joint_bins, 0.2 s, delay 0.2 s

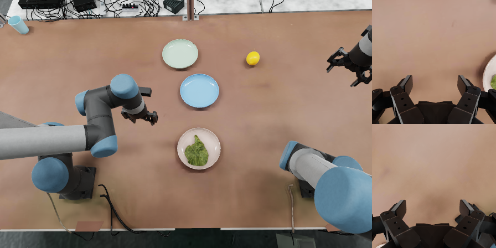R joints -204 -117 115 -88 -91 19, 326 -531 326, -1 -1 -100, -68 -73 1, 85. L joints -253 -100 131 -121 -90 -65, 234 218 157, 0 0 -100, -14 -99 0, 71. Camera -133 9 1024, 38 3 -93, 0 -100 -3

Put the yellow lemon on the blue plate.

128 128 128 128 128 128 255 128 128 128 128 128 128 214
